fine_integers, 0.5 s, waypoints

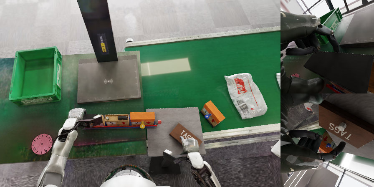R 287 -281 96, 3 -8 -100, 99 12 2, 88, tips 23 95 127, 21 197 117, 2 108 56, -15 114 66, -36 110 60. L 475 301 125, 1 0 -100, -100 1 -1, 52, tips 21 -105 128, 23 -169 128, 2 -109 60, -15 -115 69, -37 -114 64. Camera 73 -34 1300, 43 -1 -90, -3 -100 -1
28726,-28137,9556,20292,22962,-611,8778,2301,9542,12726,2121,19694,11713,184,10760,5624,-1486,11431,6565,-3603,10988,6037,47537,30054,12464,-22080,22316,-143,5156,2147,-10515,12782,2262,-16873,12768,172,-10906,6020,-1483,-11490,6865,-3693,-11426,6436

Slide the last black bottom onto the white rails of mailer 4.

28721,-28140,9548,20293,22950,-596,9068,2293,9625,12694,2125,19626,11744,184,10761,5624,-1486,11431,6565,-3603,10988,6037,47520,28203,12498,-22058,22329,-181,402,2150,-10489,12797,2262,-16838,12771,171,-10908,6014,-1483,-11490,6865,-3693,-11426,6436
